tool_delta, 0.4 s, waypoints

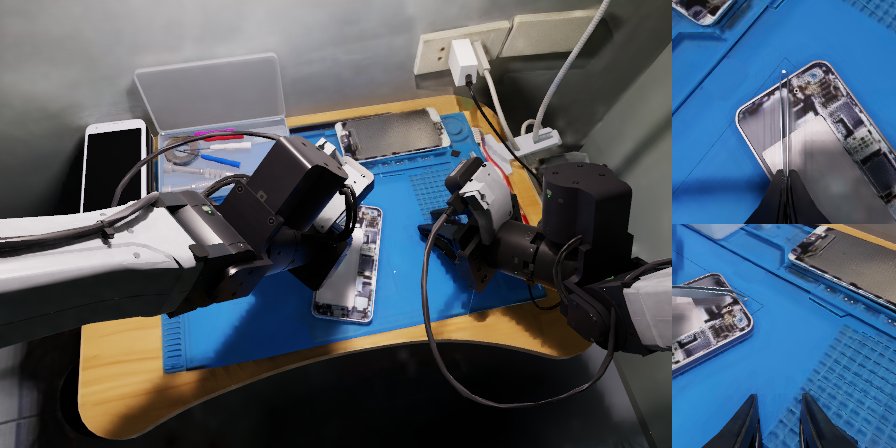R 136 524 258, -65 55 53, 64 1 77, 24. L 2 518 241, 37 81 45, 77 0 -64, 3. Camera 548, 2 90 44, 100 -3 0

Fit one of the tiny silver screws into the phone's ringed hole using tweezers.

R500500500 L499503492499505501497
